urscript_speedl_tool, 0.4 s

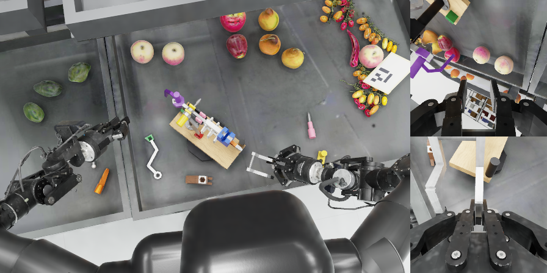R 211 1177 199, -63 71 32, 29 -17 94, 11. L -249 1070 300, 41 62 67, -88 47 11, 33. Camera 1314, 0 97 23, 100 0 0

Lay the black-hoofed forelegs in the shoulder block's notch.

speedl(in_tool([0.166, 0.021, 0.047, -0.46, 1.05, 0.59]), a=5) # right
rq_move(255) # right
speedl(in_tool([0.124, 0.266, 0.016, -0.75, 0.24, 0.14]), a=5) # left
rq_move(155) # left
